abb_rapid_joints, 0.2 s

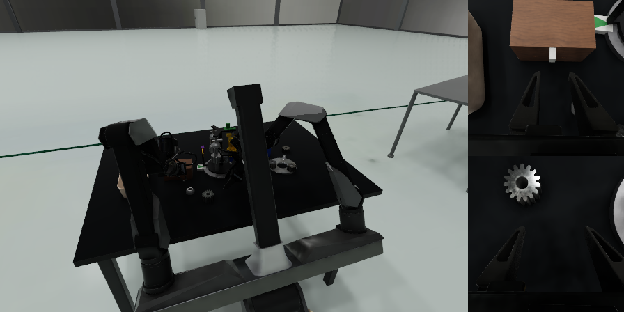R joints 60 106 -62 -6 -11 -25, 259 47 60, 22 58 -78, 94 -34 1, 66. L joints -23 79 -25 -39 13 1, 355 239 88, 74 -14 -65, -19 -98 0, 31. Camera -512 246 680, 81 -25 -53, -29 -96 0
T_ROB_R: MoveAbsJ [59.8,105.5,-62.5,-6.3,-11.2,-25.4], vmax, fine, tool0;
T_ROB_R: g_MoveTo 66.1;
T_ROB_L: MoveAbsJ [-22.7,78.7,-25.0,-39.4,13.1,1.1], vmax, fine, tool0;
T_ROB_L: g_MoveTo 31.3;

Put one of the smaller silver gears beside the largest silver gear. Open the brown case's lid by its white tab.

T_ROB_R: MoveAbsJ [55.2,100.2,-57.1,-8.1,-8.8,-25.9], vmax, fine, tool0;
T_ROB_R: g_MoveTo 67.3;
T_ROB_L: g_MoveTo 30.4;
